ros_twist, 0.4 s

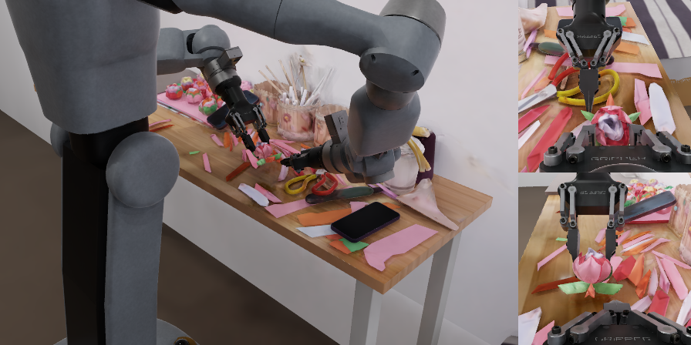R 362 -121 40, 11 88 -45, 99 -12 0, 0. L 339 -77 58, -10 -75 -66, -99 13 0, 35. Camera -479 -906 662, 61 62 -49, 72 -70 0

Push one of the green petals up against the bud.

right_twist: {linear: {x: 0.002, y: 0.023, z: 0.023}, angular: {x: 0.00, y: 0.00, z: 0.01}}
right_gripper: {position: 0.000}
left_twist: {linear: {x: 0.000, y: 0.000, z: 0.000}, angular: {x: 0.00, y: 0.00, z: 0.00}}
left_gripper: {position: 0.032}
